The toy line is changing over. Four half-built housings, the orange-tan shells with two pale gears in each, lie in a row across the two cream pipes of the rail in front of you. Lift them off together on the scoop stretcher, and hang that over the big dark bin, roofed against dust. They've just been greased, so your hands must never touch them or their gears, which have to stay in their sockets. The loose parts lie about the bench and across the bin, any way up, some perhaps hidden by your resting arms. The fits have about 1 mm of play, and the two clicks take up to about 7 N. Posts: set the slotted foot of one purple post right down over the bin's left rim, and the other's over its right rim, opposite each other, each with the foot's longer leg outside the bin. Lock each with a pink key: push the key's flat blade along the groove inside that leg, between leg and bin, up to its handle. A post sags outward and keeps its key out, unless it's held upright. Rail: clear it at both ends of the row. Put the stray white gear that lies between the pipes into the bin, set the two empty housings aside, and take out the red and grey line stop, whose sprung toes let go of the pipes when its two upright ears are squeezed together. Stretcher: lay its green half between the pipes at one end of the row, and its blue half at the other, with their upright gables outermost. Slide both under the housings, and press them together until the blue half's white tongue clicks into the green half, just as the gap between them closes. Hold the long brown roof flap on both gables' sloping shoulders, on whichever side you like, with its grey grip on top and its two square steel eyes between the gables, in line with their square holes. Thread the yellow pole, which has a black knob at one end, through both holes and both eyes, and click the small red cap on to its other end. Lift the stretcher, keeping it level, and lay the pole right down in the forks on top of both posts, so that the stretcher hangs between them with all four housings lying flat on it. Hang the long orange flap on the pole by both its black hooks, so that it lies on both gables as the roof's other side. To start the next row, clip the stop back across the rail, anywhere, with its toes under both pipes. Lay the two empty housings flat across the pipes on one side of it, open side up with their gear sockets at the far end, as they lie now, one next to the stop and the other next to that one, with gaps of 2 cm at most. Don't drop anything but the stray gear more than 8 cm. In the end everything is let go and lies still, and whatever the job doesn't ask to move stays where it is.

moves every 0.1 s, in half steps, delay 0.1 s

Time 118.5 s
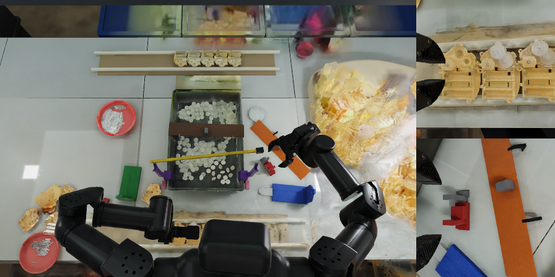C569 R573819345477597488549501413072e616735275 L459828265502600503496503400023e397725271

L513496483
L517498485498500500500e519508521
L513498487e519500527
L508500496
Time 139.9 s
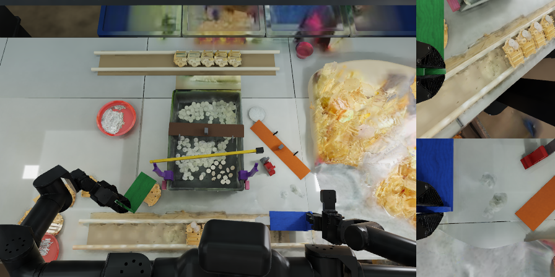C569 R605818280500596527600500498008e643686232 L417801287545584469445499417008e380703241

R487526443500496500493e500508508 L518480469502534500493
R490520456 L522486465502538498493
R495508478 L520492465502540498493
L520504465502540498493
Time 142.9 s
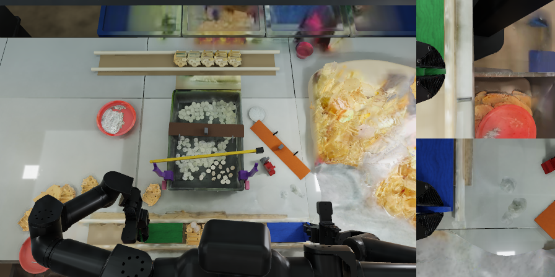C569 R603823271500597526600500500008e643688233 L430823259501586450400501500008e386713259

R502542500 L500540500
R502532496 L500528500
R502516496 L498514498
R494506496 L504504500
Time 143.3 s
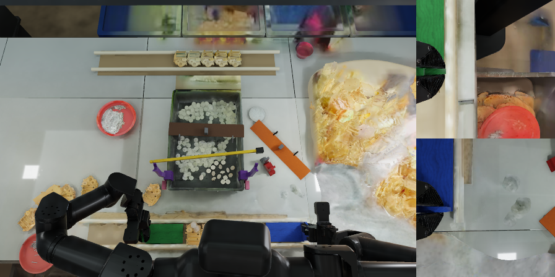C569 R603828272500597526600500500008e644694234 L430828258501586450400501500008e388715261

R482504495 L512502501
R460502496 L526500501
R442502495 L536500500
R432502498 L542500498
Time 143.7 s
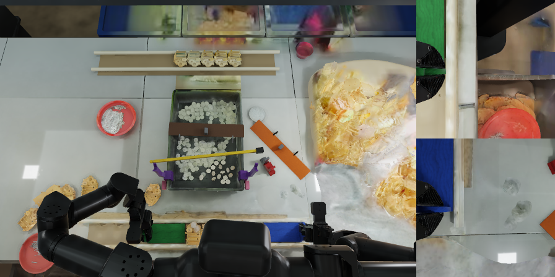C569 R598829271501597525600499499008e644697234 L433829259501586450400501499008e388716262

R432500500 L540500498
R432500500 L540498498
R432500500 L540498500
R432500500 L542500500
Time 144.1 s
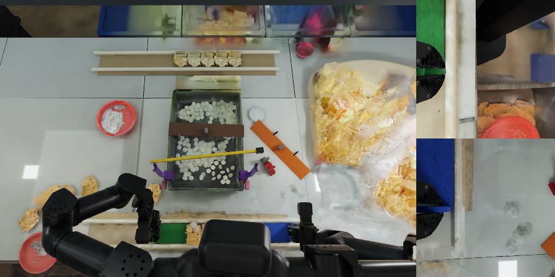C569 R586829271501597525600499499008e643706235 L441829259501586450400501499008e390718265

R432500502 L540500498
R432500500 L540500498
R432500500 L540500498
R458500500 L526500499
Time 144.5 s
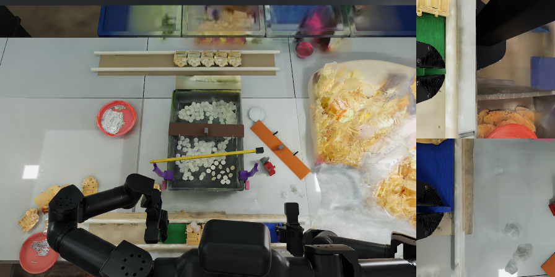C569 R574829271501597525600499499008e641716237 L449829259501586450400501499008e392720268

R462498500 L522498499
R464500500 L522500499
R456500500 L526498499
R474500499 L516498499
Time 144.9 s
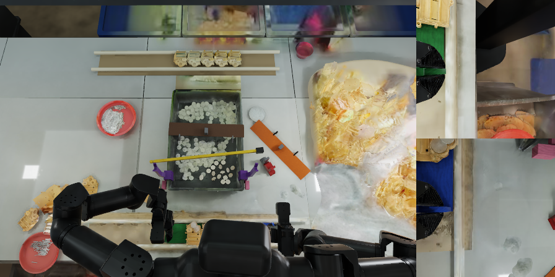C569 R566829271500597525600500500008e638723237 L454829258501586450400501499008e394721270

R480500499e490522493 L512500501
R480502499e490524493 L512500501
R478502497 L514500499
R484502497 L512500499
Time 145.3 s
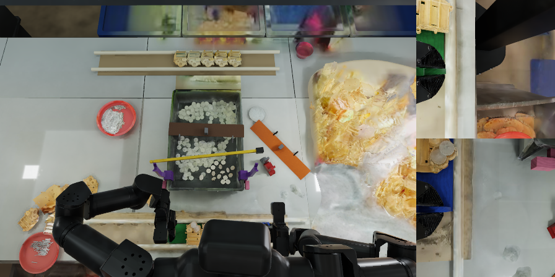C569 R561829271500597525600500500008e636728237 L456829258501586450400501500008e395722271

R488502499 L510498499
R488502499 L508498502
R488502499 L508500502
R488502499 L510500501
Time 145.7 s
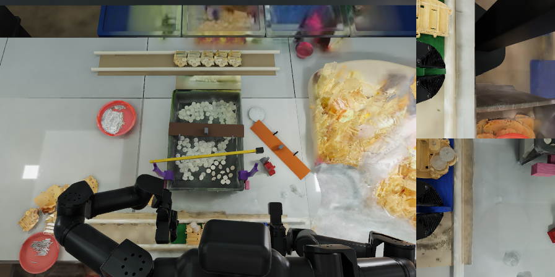C569 R559829271500597525600500500008e635730237 L458829258501586449400501500008e396723272

R490502499 L508500502
R494502498 L504498500
hold
hold
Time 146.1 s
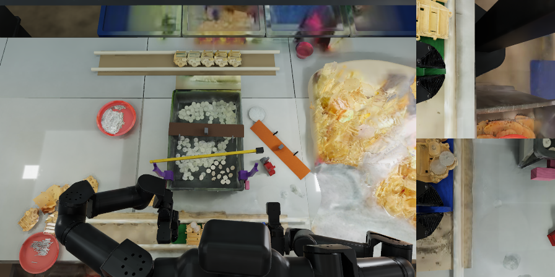C569 R557829271500597525600500500008e634732237 L459829258501586449400501500008e397723272

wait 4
R498502498 L506500504
R494502496 L512500505502500502493
R488502497 L518500503
R482500497 L522500499
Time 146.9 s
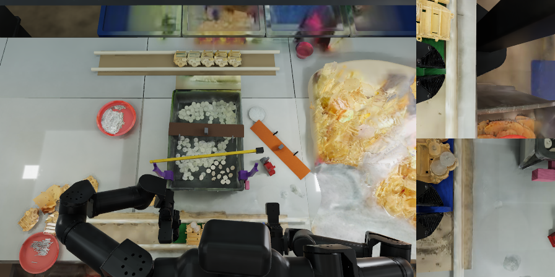C569 R557829271500597525600500500008e633733237 L460829259500587450400500499008e397724273

R480500499 L522500499
R478500499 L522500501
R480500501 L522500501
R478500499 L522500499
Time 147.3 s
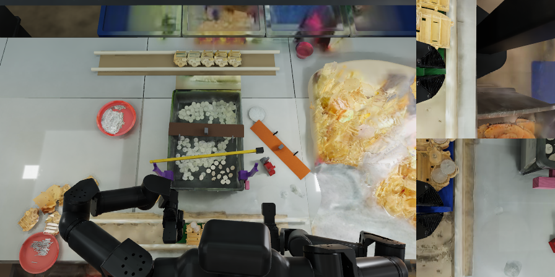C569 R553829271500597525600500500008e631736238 L464829259500587450400500499008e399725274

R480500499 L522500499
R482500499 L518500499
R486500501 L514498501
R488500501 L514498499
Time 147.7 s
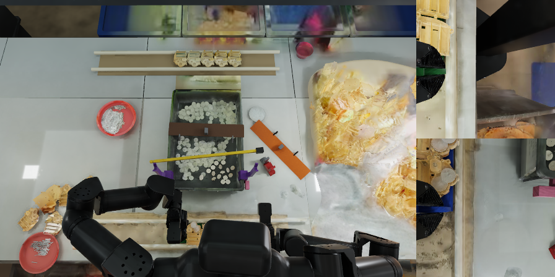C569 R549829271500597525600500500008e629740238 L467829259500587450400499499008e401726276

R486500501 L518498499
R484500499 L520498499
R482498499 L524498499
R482498499 L522498499
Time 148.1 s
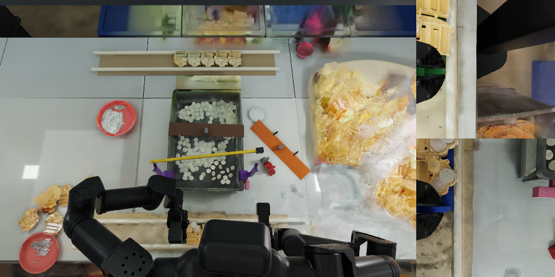C569 R549829271502597525600498500009e628741238 L467829259498587450400498500008e401726276

R486498499 L518498499
R486498497 L518498499
R488498497 L516498499
R488498497 L516498499
R488498497 L516498499
R488498497 L516498499
R488498497 L516498499
R492500498 L510498497
R498500498 L506500498
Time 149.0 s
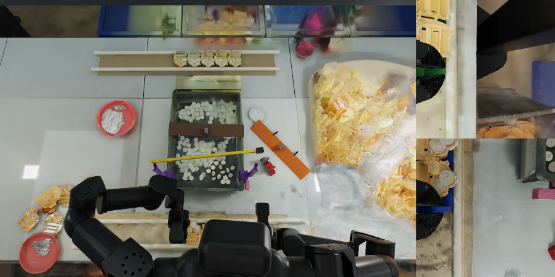C569 R548829271502597526600498500008e628742239 L468829259498587450400498500008e402726277

R502500498 L502500498
R508500498 L496500498
R506500498 L494500498
R504500498 L496500500
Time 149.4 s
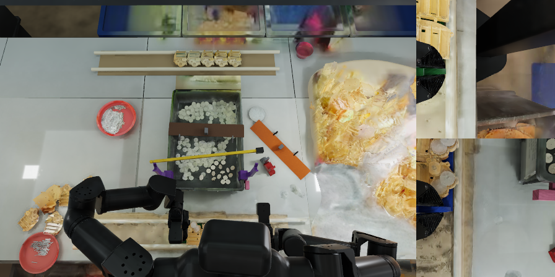C569 R548829271500597525600500500008e628740238 L469829259500587450400500500008e401726276

R504500498
R504500498
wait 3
R504500500 L496502500
R504500502 L496502500
R504502502 L496500500
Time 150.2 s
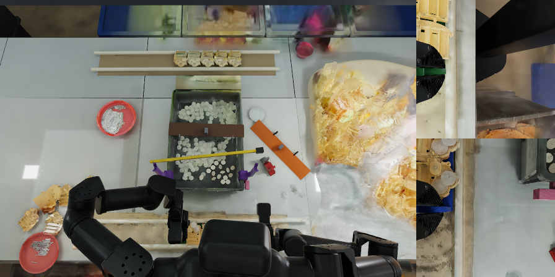C569 R548829271499597525600501500008e629740238 L469829258501587450400501500008e401726276

R504502502 L496500500
hold
R504500500
R504500500
R504502500
R504502502
R504502502
R502502500500500498535 L500502500500500500540
R498502500500500498535 L502502500500500500540
R494500500500500500528 L502500500500500500540
